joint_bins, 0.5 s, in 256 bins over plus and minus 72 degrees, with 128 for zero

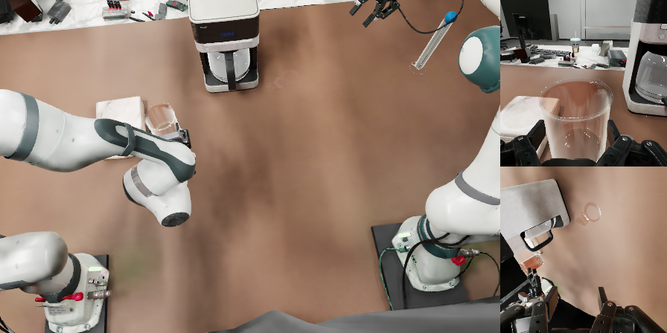R joints -8 35 4 -73 36 82 1, 623 -396 307, -34 64 -69, -26 -77 -59, 55. L joints 6 20 -68 -151 107 100 -153, 397 226 163, 93 15 -34, 16 -99 0, 81. Camera -152 1 1131, 38 -2 -93, -11 -99 -2

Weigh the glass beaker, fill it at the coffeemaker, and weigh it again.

135 125 134 98 159 154 163 163 141 129 141 136 121 127 130 189
